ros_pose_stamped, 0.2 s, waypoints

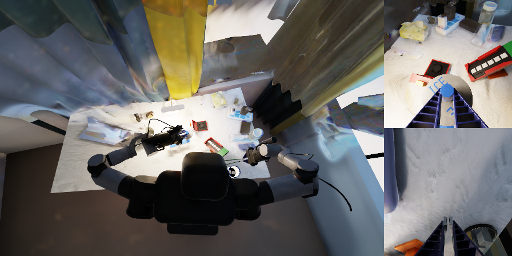R 218 -353 45, -5 24 -97, -98 -19 0, 13. L 361 52 183, 42 -76 -50, -87 -49 1, 18. Camera 42 21 1297, 30 0 -95, 3 -100 1
right_pose: {position: {x: 0.2178, y: -0.3528, z: 0.0451}, orientation: {x: -0.767, y: 0.630, z: 0.095, w: 0.077}}
right_gripper: {position: 0.0131}
left_pose: {position: {x: 0.3607, y: 0.0523, z: 0.1830}, orientation: {x: 0.749, y: -0.434, z: 0.431, w: 0.255}}
left_gripper: {position: 0.0181}

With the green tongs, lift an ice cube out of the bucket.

right_pose: {position: {x: 0.2258, y: -0.3842, z: 0.0591}, orientation: {x: -0.769, y: 0.627, z: 0.095, w: 0.077}}
right_gripper: {position: 0.0000}
left_pose: {position: {x: 0.3605, y: 0.0524, z: 0.1828}, orientation: {x: 0.749, y: -0.434, z: 0.431, w: 0.255}}
left_gripper: {position: 0.0000}
